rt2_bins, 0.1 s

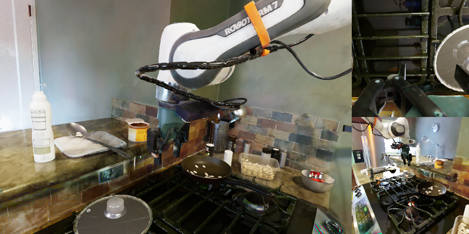R 563 79 214, 6 -4 -100, 5 100 -3, 71. Camera 225 481 447, 61 -77 -21, -77 -63 8

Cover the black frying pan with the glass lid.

0 135 147 129 129 127 135 52
